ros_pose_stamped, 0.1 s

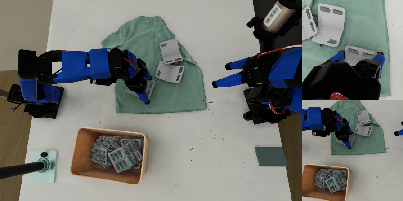R 51 -179 134, 28 61 -74, 71 -65 -26, 61. L 48 5 41, 7 -34 -94, -100 4 -9, 58. Camera -108 -38 498, 23 7 -97, 3 -100 -7
right_pose: {position: {x: 0.0511, y: -0.1795, z: 0.1341}, orientation: {x: -0.871, y: -0.336, z: -0.256, w: 0.251}}
right_gripper: {position: 0.0610}
left_pose: {position: {x: 0.0483, y: 0.0055, z: 0.0413}, orientation: {x: 0.675, y: -0.716, z: 0.149, w: 0.095}}
left_gripper: {position: 0.0578}

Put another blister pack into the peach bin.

right_pose: {position: {x: 0.0510, y: -0.1793, z: 0.1342}, orientation: {x: -0.871, y: -0.337, z: -0.256, w: 0.251}}
right_gripper: {position: 0.0609}
left_pose: {position: {x: 0.0166, y: 0.0296, z: 0.0778}, orientation: {x: 0.766, y: -0.624, z: 0.111, w: 0.109}}
left_gripper: {position: 0.0508}
